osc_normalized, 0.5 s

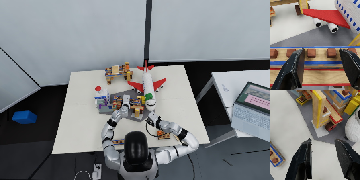R 264 -101 178, 58 53 -62, 69 -72 3, 36. L 442 30 159, 83 -23 -50, -27 -96 1, 55. Camera -83 6 1153, 52 -3 -85, -9 -100 -2

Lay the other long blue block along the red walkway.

[-0.186, 0.271, -0.159, -0.042, 0.030, 0.343, -0.30, -0.112, 0.027, 0.202, -0.004, -0.003, -0.005, -0.40]
